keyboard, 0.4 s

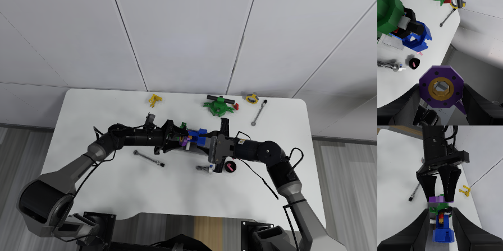R 40 668 219, -76 56 34, 15 -36 92, 30. L -29 741 254, 89 44 11, 37 -85 38, 58. Camera 958, -1 92 38, 100 1 0

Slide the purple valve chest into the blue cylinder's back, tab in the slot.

R> x1 L> x40
